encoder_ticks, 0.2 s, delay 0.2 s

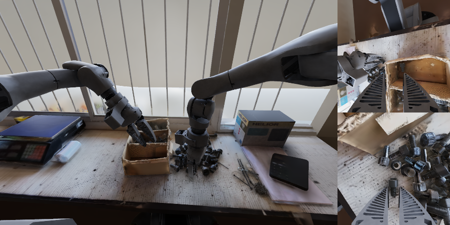R joints 20 -25 -123 -94 118 -62 -14, 192 -90 17, 0 0 -100, 82 -57 0, 28. L joints 0 53 85 -75 5 -76 -57, 232 109 176, -7 -52 -85, 12 84 -53, 46. Base. Camera -238 26 565, 88 -1 -47, -2 -100 -2
2273,1764,652,978,3396,1341,1886,28,2048,2647,3013,1193,2102,1185,1402,46,0,0,2048

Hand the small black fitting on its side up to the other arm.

2274,1765,652,978,3396,1341,1887,0,2048,2647,3013,1193,2102,1185,1402,48,0,0,2048
